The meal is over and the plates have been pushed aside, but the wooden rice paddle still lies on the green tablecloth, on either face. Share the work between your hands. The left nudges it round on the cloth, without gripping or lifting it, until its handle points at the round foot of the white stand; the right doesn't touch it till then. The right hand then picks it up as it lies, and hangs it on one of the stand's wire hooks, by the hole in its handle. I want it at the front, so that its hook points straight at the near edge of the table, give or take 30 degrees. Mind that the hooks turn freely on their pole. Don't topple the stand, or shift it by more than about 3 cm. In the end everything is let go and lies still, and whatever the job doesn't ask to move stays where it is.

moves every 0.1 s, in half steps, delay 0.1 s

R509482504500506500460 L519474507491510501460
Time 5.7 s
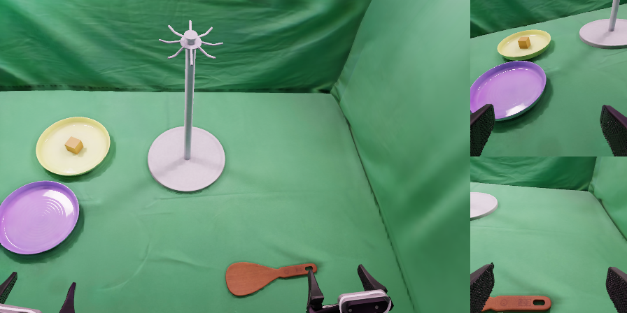C558 R573687298491531595599495511100 L431690291506532595598516488100

R519466505498512499460 L537446516483518500460
R528446511498518499466 L561422532476528501460
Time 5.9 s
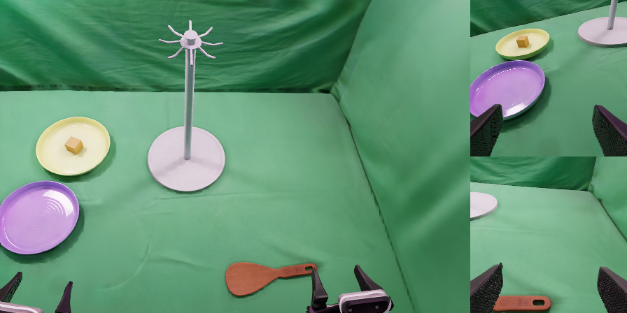C558 R573686298492531595599495510074 L432688292508535593597517485075

R535434514498522499485 L576416542472532500460
R539432515496524499495 L592426555468532500460
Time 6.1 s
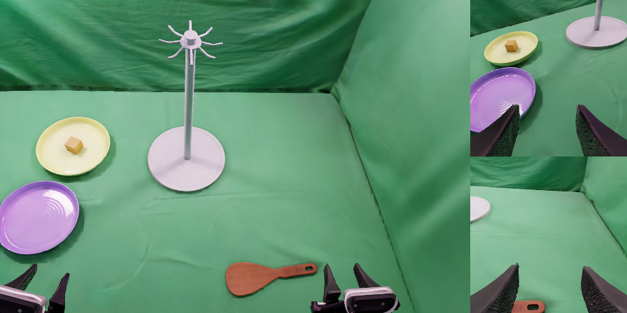C558 R576682299497532595600495505053 L437681294515541590596516476044

R539432515496524499500 L604438564467532502465
R541434516496524499500 L621456570466532504481
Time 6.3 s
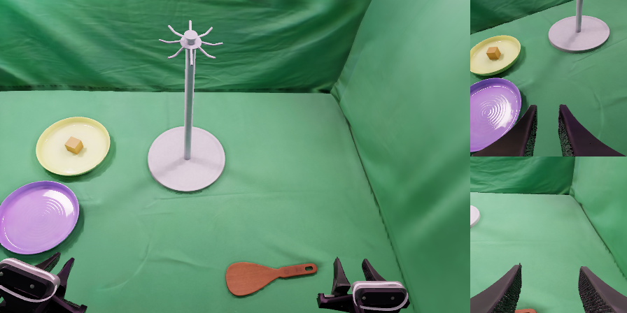C558 R579676300503533594600496499050 L444674299523549584593515465011

R543436517496524499500 L631468572468532505500
R540442518496522499500 L644488566468530505500
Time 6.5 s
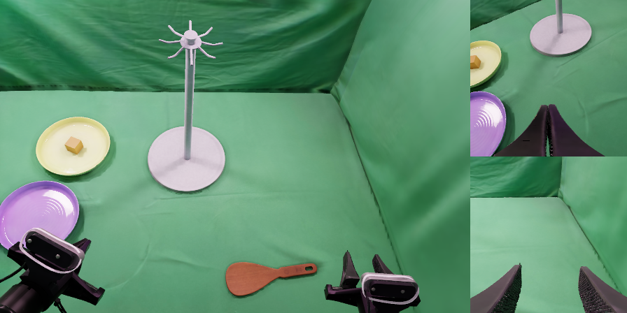C558 R582671301509533594600496492050 L454670305530557577589514456000

R538446517496520499500 L652502563467530507500
R526466510497514497500 L656522552469530507500
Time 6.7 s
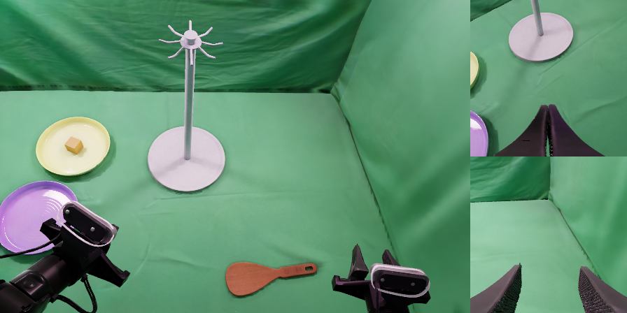C558 R585666303515534593599496486050 L466669311535564568584511447000

R515482506497508497500 L657536543471528508500
R507494503 L656552528475528510500
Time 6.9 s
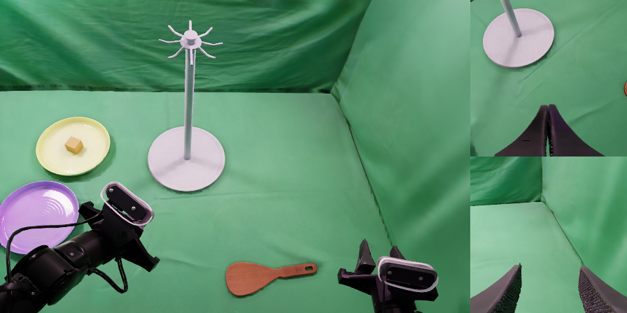C558 R587663303518535592598496482050 L479672316538572559579508439000

R504496501 L655560519477526510500
R501496503 L650574506477524510500
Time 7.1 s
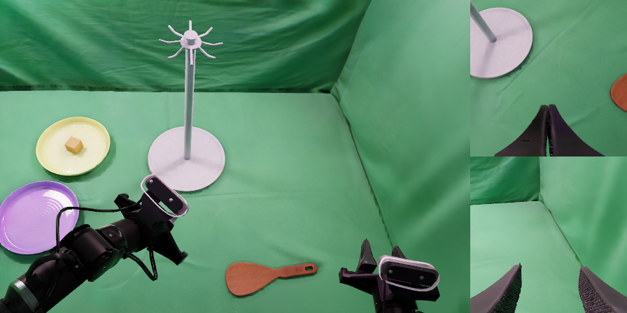C558 R587663303519535592598495481050 L492677319540577551573507432000

R501494503 L646582499479524511500
R501494503 L638592487480524512500
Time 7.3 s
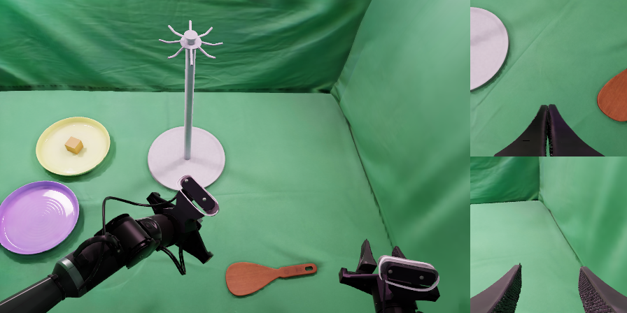C558 R587663303519535592598495481050 L504683320540581543568505427000

R501494503 L630600480480522512500
R501494503 L601590477484518509500
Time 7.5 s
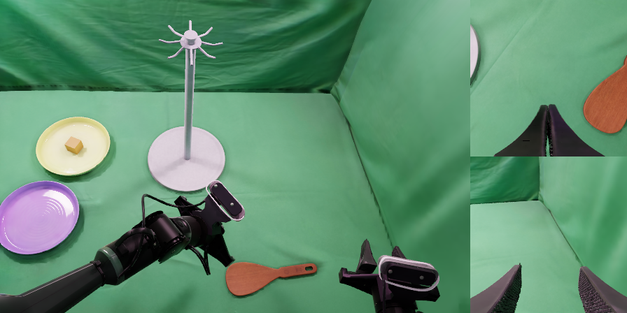C558 R587663303519535592598494481050 L515692320539585536563504422000

R501494503 L575578478487512506500
R501494503 L543544484493506502500
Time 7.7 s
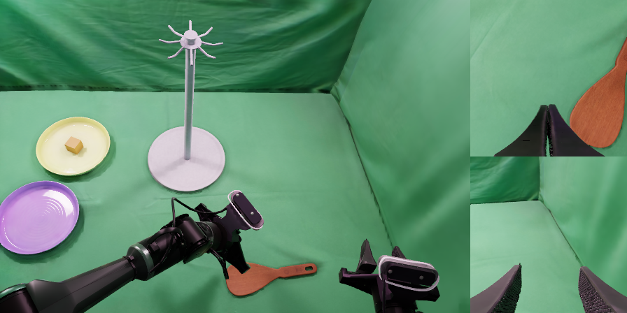C558 R587663303519535592598494481050 L523700318538588530559502419000

R501496503 L524516492
L516496498
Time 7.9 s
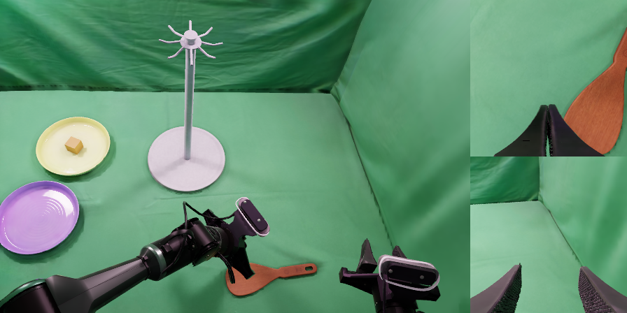C558 R587663303519535592598494481050 L525704317537589527557502418000

L513492499
L511494498
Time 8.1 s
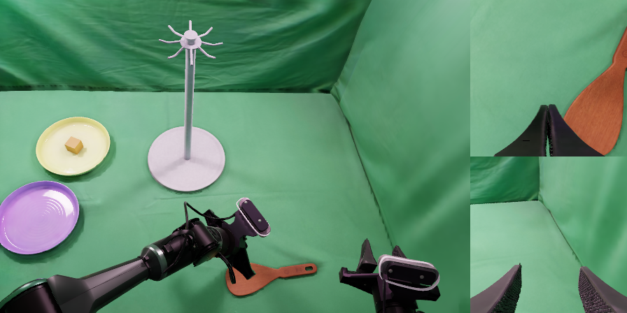C558 R587663304519535592598494481050 L525705316537589527557502418000

L511496498
L510496497
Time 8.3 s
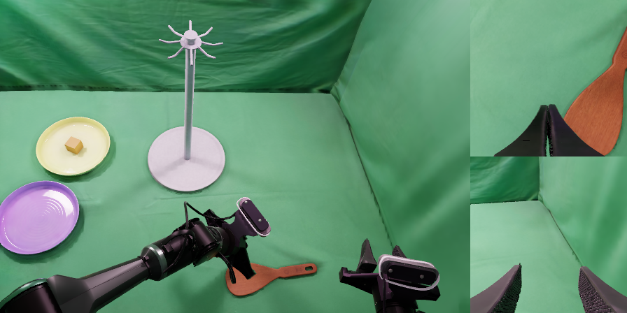C558 R588663304519535591598494481050 L526704317537589528557502418000

L510496497
L510496495
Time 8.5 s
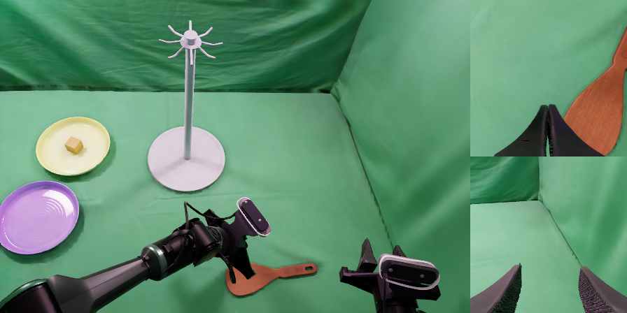C558 R588663304520535591598494481050 L526704317537589528557502418000

L510496497
L510496497
L510496497
L510496497
L510496497
L510496497
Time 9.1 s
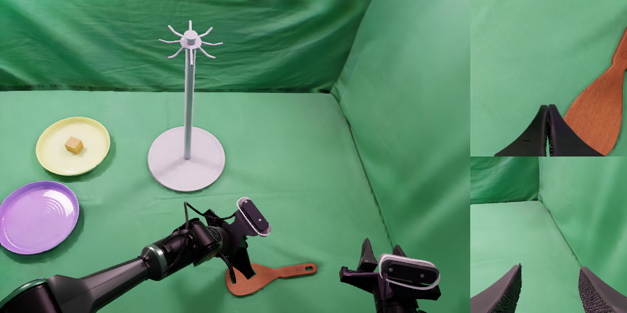C558 R588663304520535591598494481050 L526704317537589528557501418000

L507496498
L505498498
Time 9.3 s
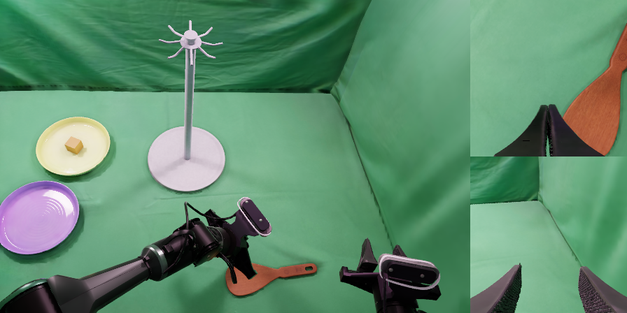C558 R588663304520535591598494481050 L526704316538588528557501418000

hold
hold
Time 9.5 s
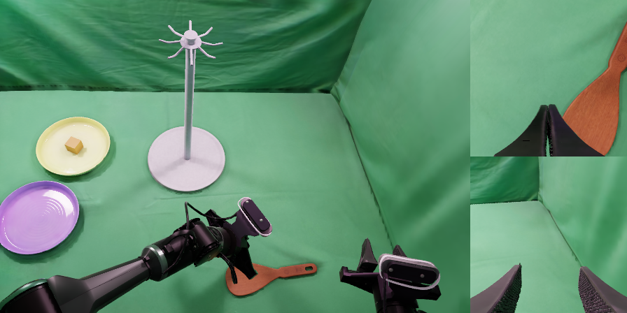C558 R588663304520535591598494481050 L527704316538588528557501418000

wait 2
L501522503495500509500
L500544506487498516500
L494562504482498523500
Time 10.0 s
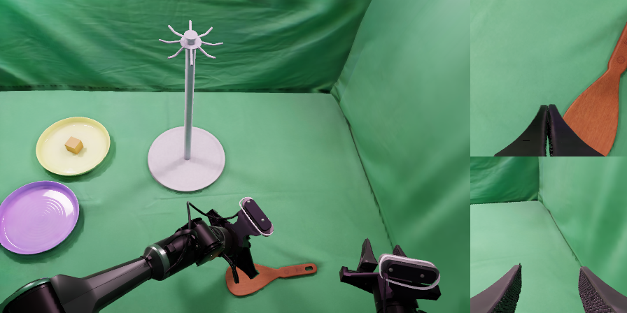C558 R588663304520535591598494481050 L528705317538589527557501418000

L489572502482498525500
L487566499488500521500
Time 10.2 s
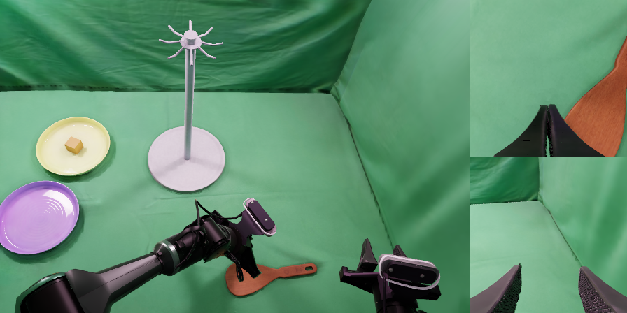C558 R588663304520535591598494481050 L528710317532592522557500418000

L487558499490500515500
L491544490493502512500
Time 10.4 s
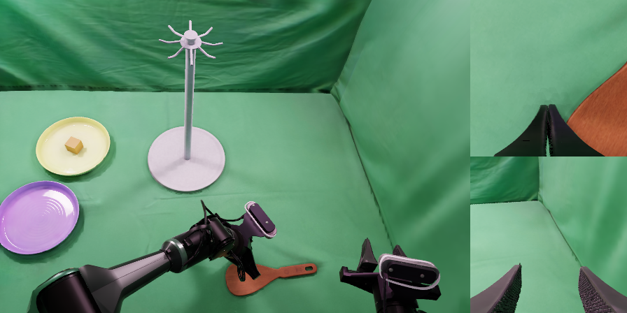C558 R588663304520535591598494481050 L528716317528594519557500418000

L495532481496504509500
L496518471497506507500
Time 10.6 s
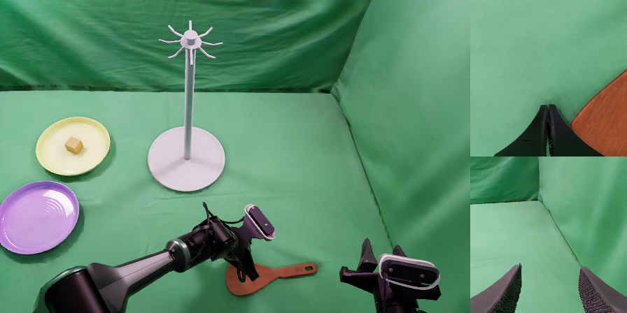C558 R588663304520535591598494481050 L527719316526595517557500418000

L495510464497508507500
L487508461497508507500
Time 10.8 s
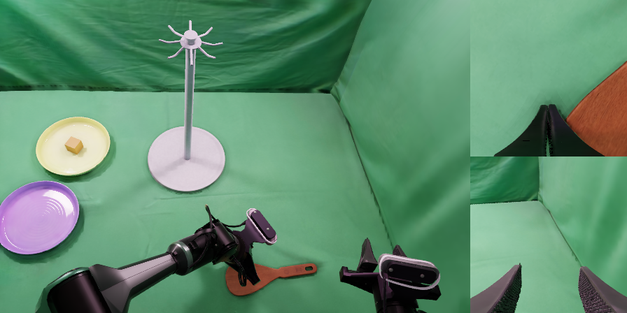C558 R588663304520535591598494481050 L528720314525595516556499417000

L482504459497508507500
L481500450499510508500
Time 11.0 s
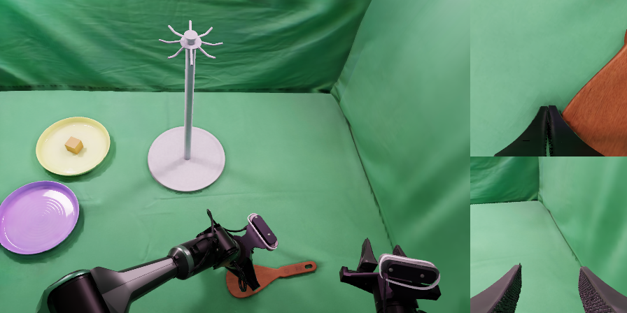C558 R588663304520535591598494481050 L528721311524596515555499416000

L484500442499512508500
L488500436499514508500
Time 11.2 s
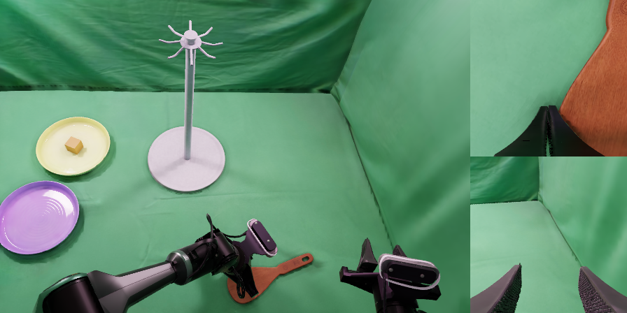C558 R588663304520535591598494481050 L527721307523596514553499415000

L494500433497516507500
L500498438500516506500
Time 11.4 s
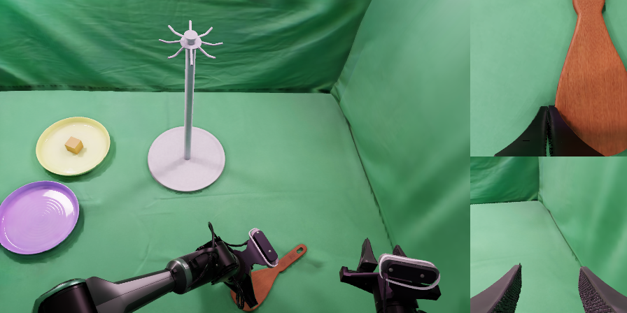C558 R588663304520535591598494481050 L527721302522597512549499413000

L503498443500516506500
L504498452500514504500
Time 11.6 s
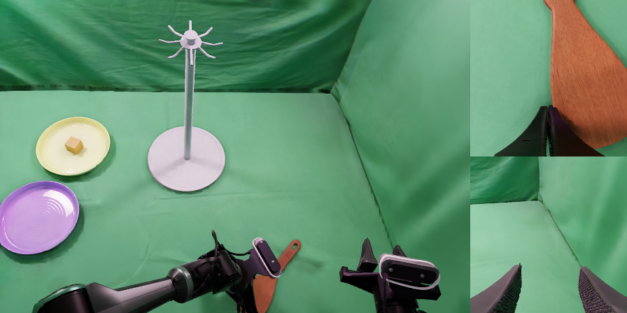C558 R588663304520535591598494481050 L529721297522597511546499411000

L505500459500512504500
L499498476500508504500
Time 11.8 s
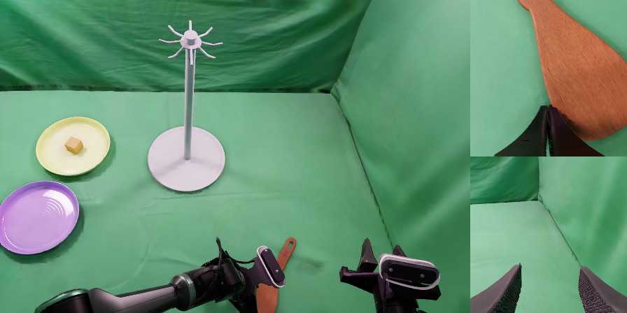C558 R588663304520535591598494481050 L530721293522597510543499410000

L492498486501506503500
L489498496
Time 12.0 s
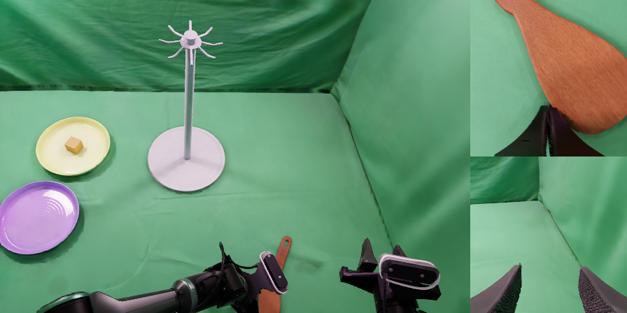C558 R588663304520535591598494481050 L531721291523597509541499409000

L488498498
L490498498
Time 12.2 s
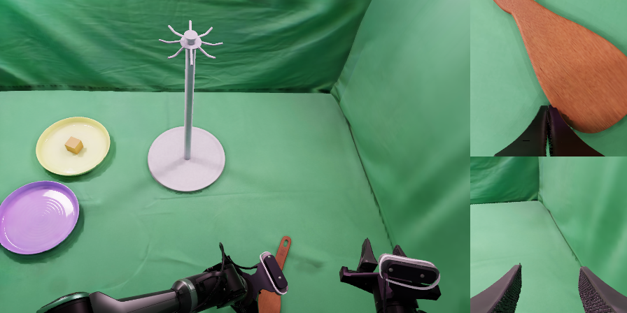C558 R588663304520535591598494481050 L531721291523597509541499409000

L490498498
L490498498
L490498498
L490498498
L492498499
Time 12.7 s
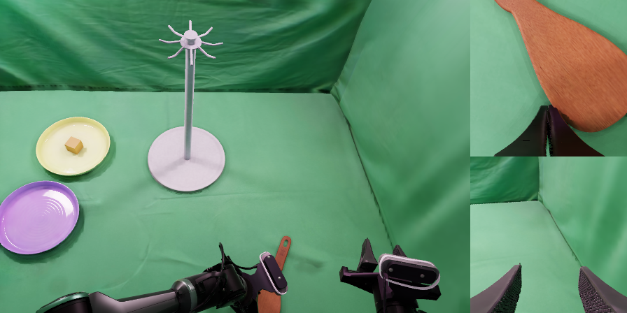C558 R588663304520535591598494481050 L530721291522597509541499409000

L494498500
L496498500
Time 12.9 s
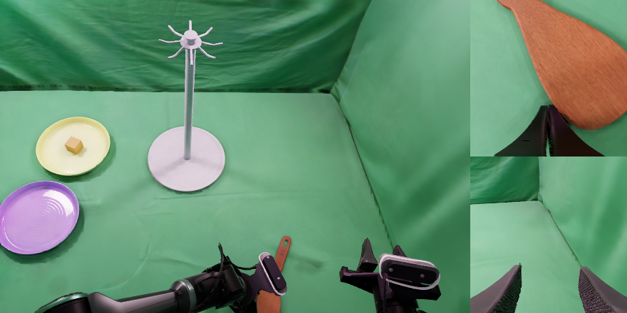C558 R588663304520535591598494481050 L530721290522597509540499409000

hold
hold
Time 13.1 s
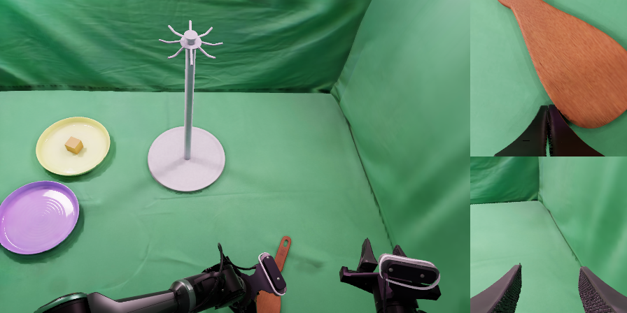C558 R588663304520535591598494481050 L530721290522597509540499408000

hold
L507498494499502502500
L515498484500506500500
L525496475501508498500
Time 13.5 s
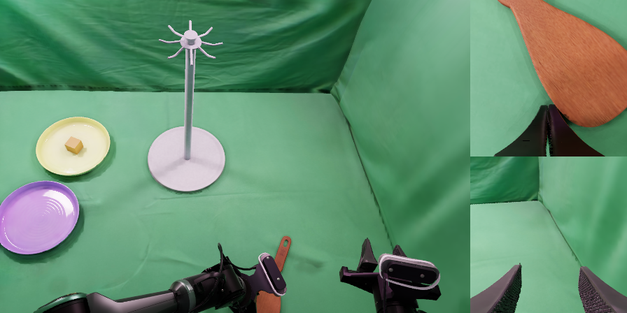C558 R588663304520535591598494481050 L530721290522597509540499408000

L531498469501510498500
L541500466501510496500
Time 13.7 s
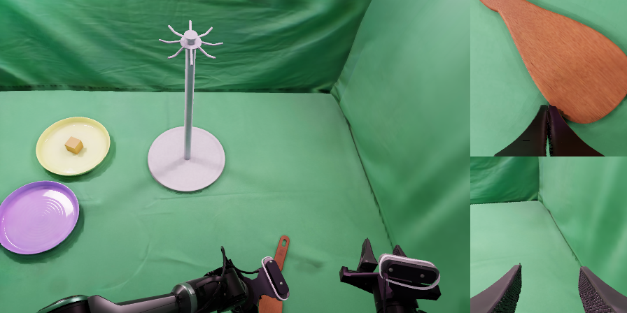C558 R588663304520535591598494481050 L531720287523597509537500407000

L547502467501512496500
L553506469501510496500
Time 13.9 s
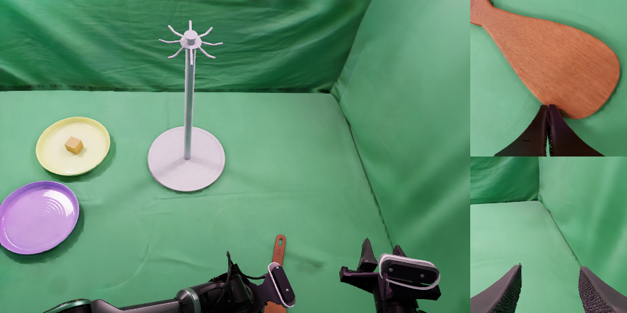C558 R588663304520535591598494481050 L534719285524597509535500406000

L553508473501510496500
L550508481501508496500
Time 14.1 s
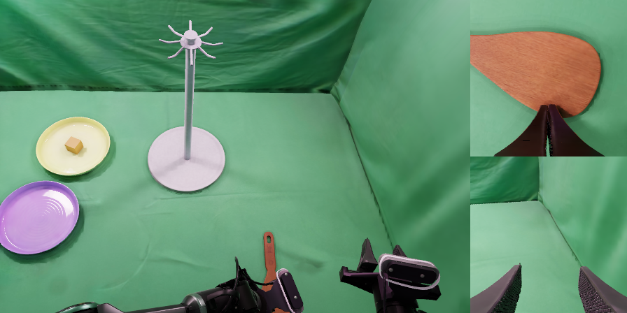C558 R588663304520535591598494481050 L539719282526596508531500405000

L548508486501506496500
L544510491501504496500
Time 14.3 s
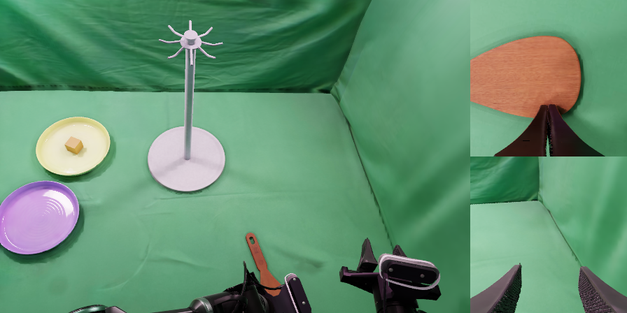C558 R588663304520535591598494481050 L543719280528596508529500404000

L539510494501504496500
L525510497
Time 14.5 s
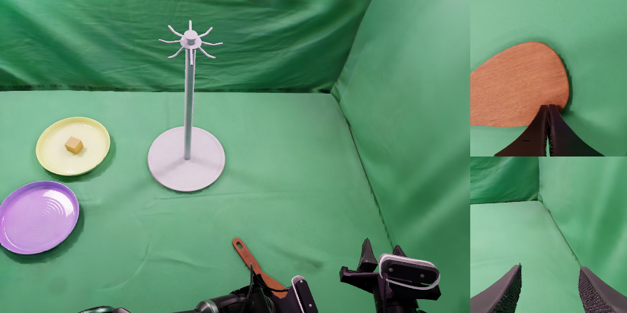C558 R588663304520535591598494481050 L547719280530595508527500404000

L513510499
L506510500
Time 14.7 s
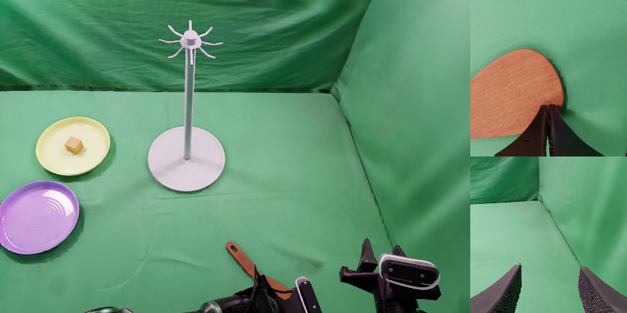C558 R588663304520535591598494481050 L548719279531595509527500404000

L506510500
L506510500
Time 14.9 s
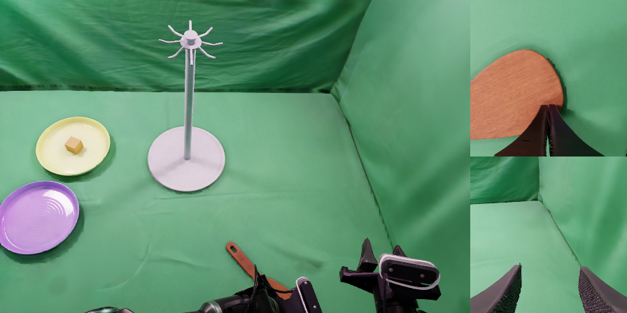C558 R588663304520535591598494481050 L548719279531595509527500404000

L504510500
L503512499
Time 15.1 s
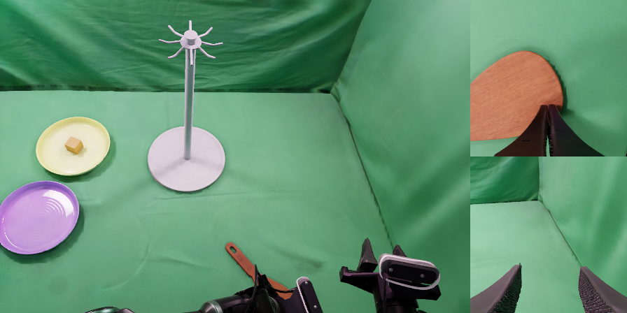C558 R588663304520535591598494481050 L549719280531595509527500404000

L503512499
L502512501
L503512499
L503512499
L502512501
L503512499
L500488504499498502500
L496464509
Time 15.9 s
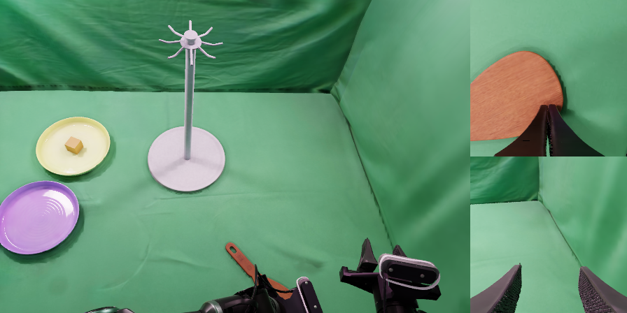C558 R588663304520535591598494481050 L549719280531595509527500404000

L469446537498488506500
L444432566498480506500
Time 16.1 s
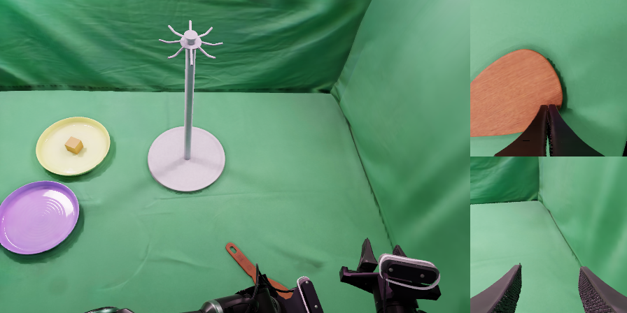C558 R588663304520535591598494481050 L548717279529595508527500404000

L416446594498472506500
L399466607497466507500
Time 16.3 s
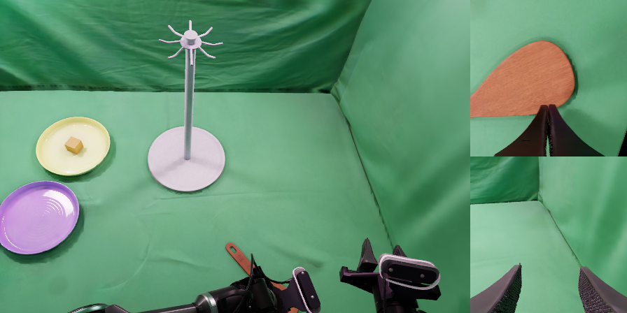C558 R588663304520535591598494481050 L543711284527596509531500405000

L388492602496466509500
L380510593494466510500
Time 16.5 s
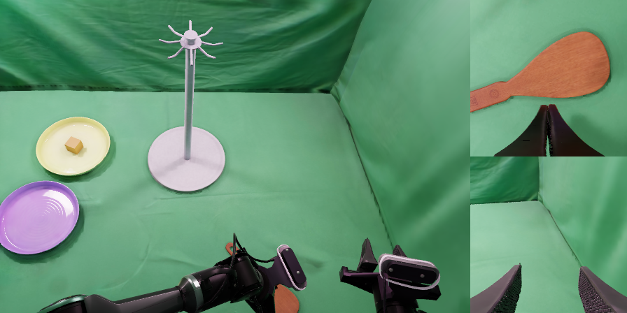C558 R588663304520535591598494481050 L535708293525596511540500408000

L402520571495470509500
L423524554496476505500
